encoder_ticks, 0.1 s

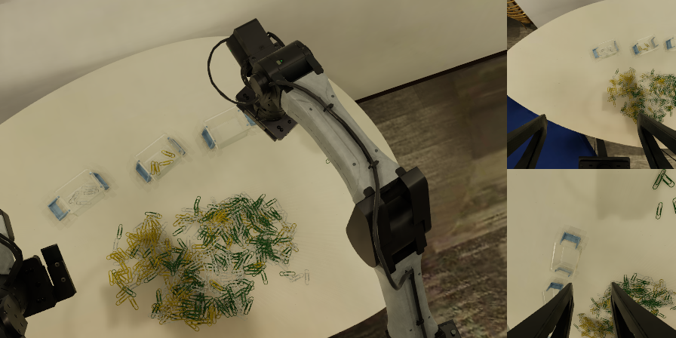R joints 13 125 123 -77 2 76, 456 -135 146, 21 1 -98, -87 -45 -19, 41. L joints 14 77 99 -83 6 11, 278 282 307, 49 2 -87, 3 -100 -1, 98. Camera 16 50 1100, 35 -13 -93, -35 -94 0
2192,3465,3447,1176,2071,2908,41,2205,2921,3172,1106,2111,2171,98

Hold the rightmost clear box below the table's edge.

2204,3550,3530,1145,2048,3021,34,2205,2921,3172,1106,2111,2171,98
